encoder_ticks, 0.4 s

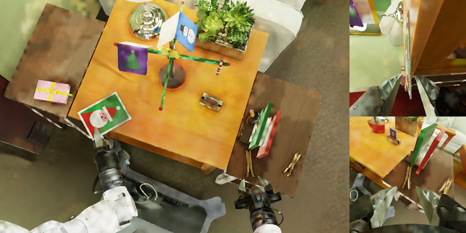R joints -84 -16 30 -98 47 0 -7, 383 -278 44, 64 30 -71, 55 -82 15, 55. L joints 96 -88 -55 -43 17 37 74, 337 292 2, 74 67 -12, -9 -9 -99, 31. Camera 224 -60 1336, 20 9 -98, 39 -92 0
1091,1862,2389,929,2587,2050,1969,55,3135,1043,1417,1562,2237,2464,2895,31

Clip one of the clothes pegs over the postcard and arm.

1072,1858,2413,937,2722,2032,1983,54,3146,1026,1365,1558,2305,2460,2880,32
